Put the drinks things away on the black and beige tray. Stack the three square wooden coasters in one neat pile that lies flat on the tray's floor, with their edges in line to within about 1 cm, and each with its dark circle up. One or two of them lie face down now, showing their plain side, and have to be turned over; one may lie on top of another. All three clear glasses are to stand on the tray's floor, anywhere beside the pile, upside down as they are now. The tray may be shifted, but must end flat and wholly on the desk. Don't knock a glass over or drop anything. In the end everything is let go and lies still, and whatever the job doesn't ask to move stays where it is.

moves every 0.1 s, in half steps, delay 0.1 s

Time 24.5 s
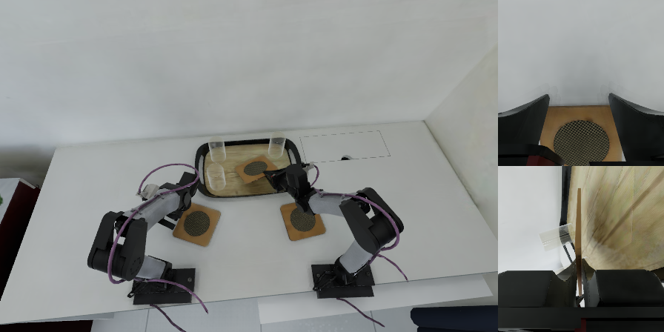C560 R521717370465546581523588459006 L426734333443580520532499595086

R482476522506496510495
R482476520506496510495
R486484515502496507495
R492496506
R495500503
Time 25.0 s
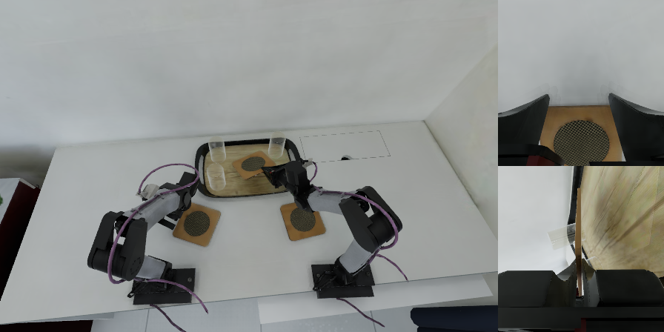C560 R518714373462543582520590462006 L426734333443580520532499595086

hold
hold
hold
hold
hold
hold
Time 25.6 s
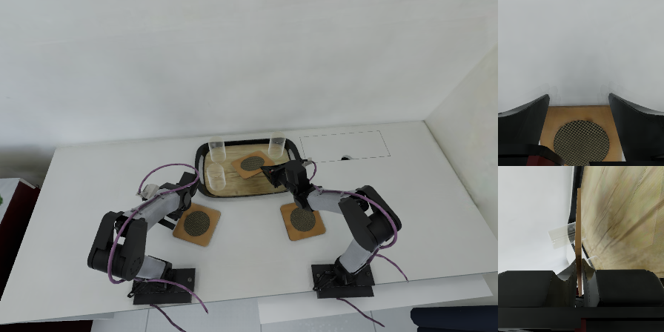C560 R518714373461543581520590462006 L426734333443580520532499595086

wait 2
L500516500
L500532500
L502540494
L500542484
L512530480
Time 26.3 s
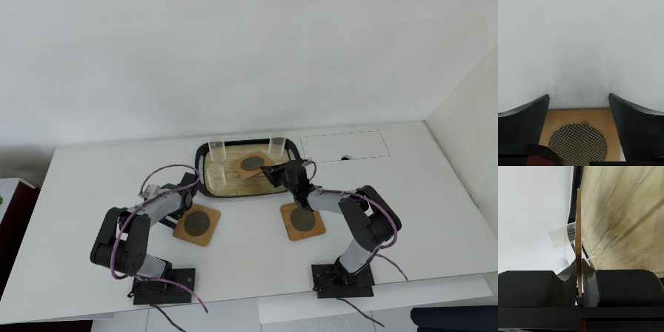C560 R518714373461543581520590462006 L427738334444580521532498595086

L522520479
L541512478500506500500
L555508480500514500500
L572508478500526500500
L583508475500534500500
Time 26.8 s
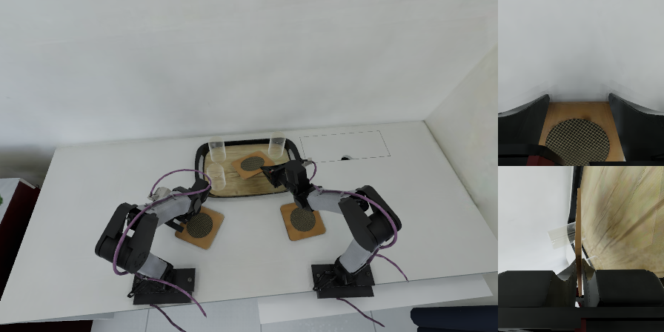C560 R518714373461543581520590462006 L437740331446580527542498591086

L589506470500538500500
L587508462498540499500
L586506457498540499500
L583506452496540499500
L581508447496538499500
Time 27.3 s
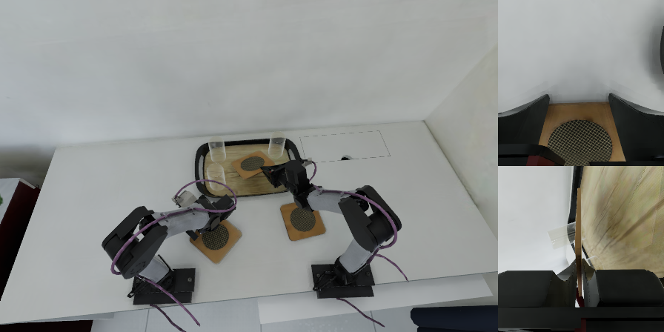C560 R518714373461543581520590462006 L457740324456579544569498573086

L582508444496540499500
R499512510 L579506437496540499500
R497524520 L579508432494540498500
R496536528 L570508426494534498500
R494538529 L563508420494528498500
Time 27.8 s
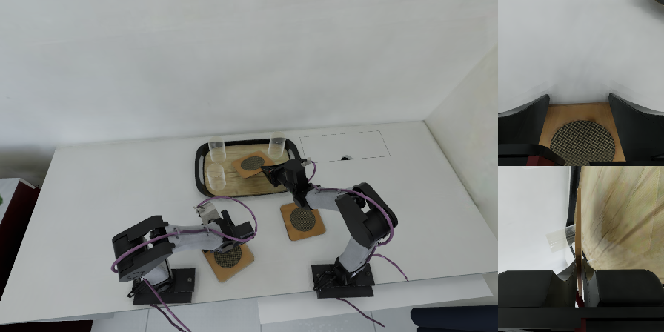C560 R518718376462544581520590460006 L474740312471578556588498548086

R492528521 L557508412494522498500
R493520511 L554508409493518496500
R493508502 L548510414493516496500
R494504500 L543510418493512496500
R496500501 L535510431493510496500
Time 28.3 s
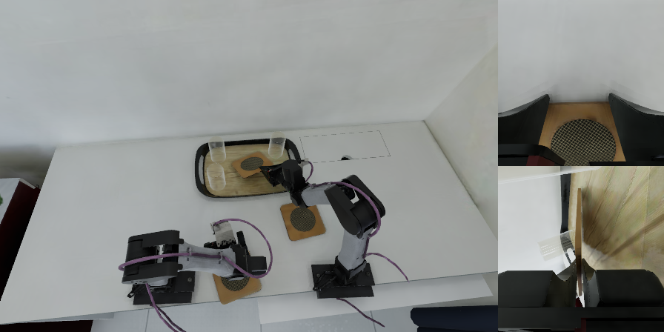C560 R518724379462545581519590460006 L485740295482578560595499531086

L527510439493506496500
R496500499502498499514 L518508449492504498500
R496502499499498498500 L514508456494500500500
R498514499482498489517 L509508465494498500500
R499528496466498480506 L508508471494496500500
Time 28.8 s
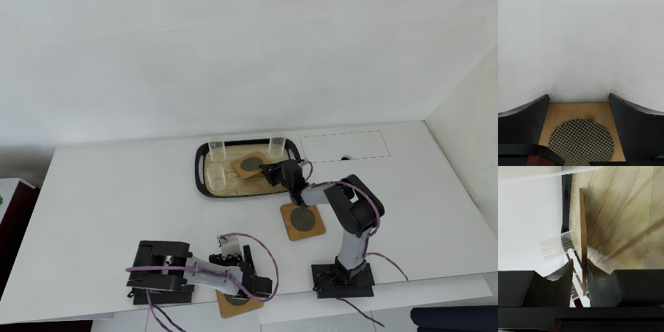C560 R517725379463549579522587456021 L489740286485578561597498525086

R499524496458498478519 L500492492492496500500
R496510499460498479516 L495474511492498500500
R502500492471498486509 L479452538492490498500
R507506481478498490500 L471430561495482495500
R519512462485498494500 L442416582498464491500
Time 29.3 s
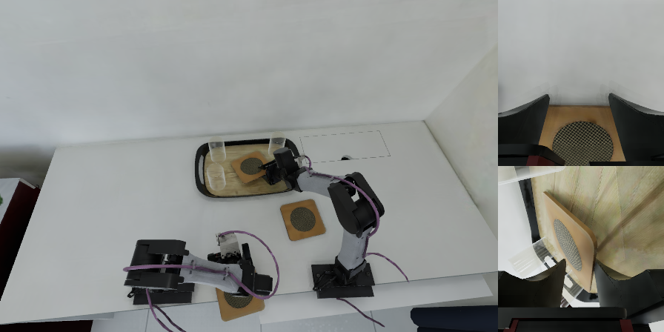C560 R518730377473575561534566434040 L485734290480579558595500532086

R523504454492500498500 L420410594500452492500
R511466453497496495500 L398414594501440490500
R501436451496494493500 L387422589503434488500
R454428427498476477500 L371436577505426489500
R402428409502458463500 L362446566505420491500
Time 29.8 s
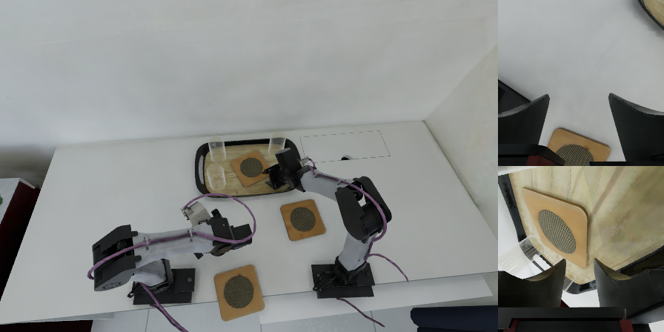C560 R520726368476582552540557428040 L461718310458580543570498572086

R377442380507442450500 L353462553504412495500
R390458371511436445500 L347476545503406497500
R419478364515436436508 L347500537501402498500
R435492360518434432508 L347518531500402500500
R451498352523430430509 L371534525498418501500
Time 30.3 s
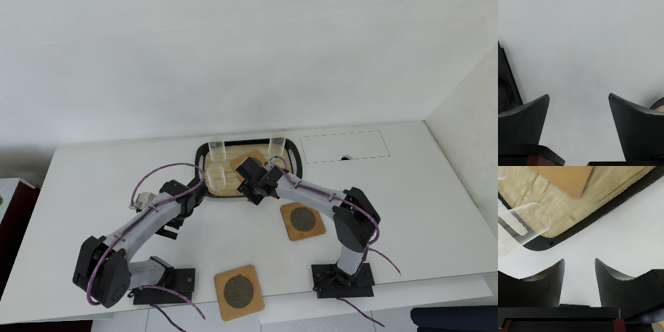C560 R496716338485589542584534458047 L425716319440580504502497600086

R462494351527426431505 L391542518496434501500
R476490352535420431507 L434526513498462499500
R484488353542416431505 L464512509500480500500
R495494412534442451500 L487500511
R500498469526468474500 L493498511
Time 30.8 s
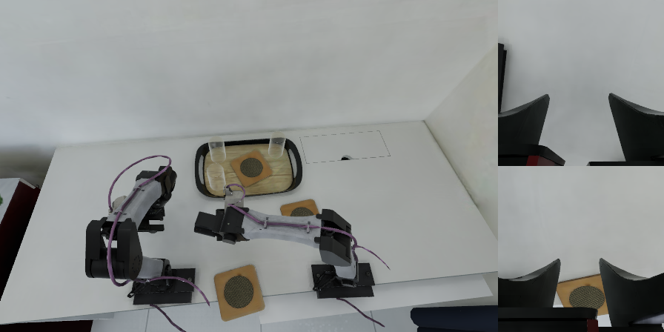C560 R486714302497586551599496513056 L411722320442579483472500596086

R511498513518490488500 L495496511
R515498521513498491500 L495496511
R514500516510498492500 L495496511
R513500514508500494500 L495496511
R512502509506500493500 L496498507
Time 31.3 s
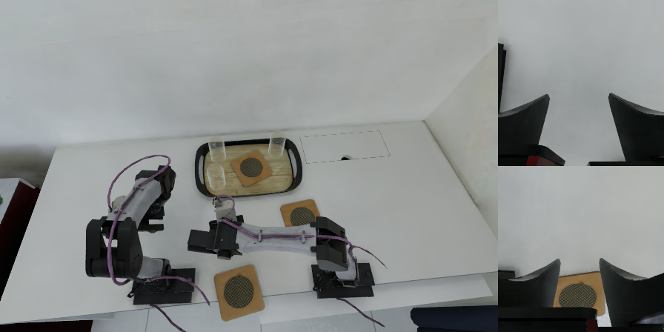C560 R486713303497583556598492517056 L411722321442580483471499596086

R509504505504500495500 L497498503
R506504502
R504504499
R504506499
R502506499
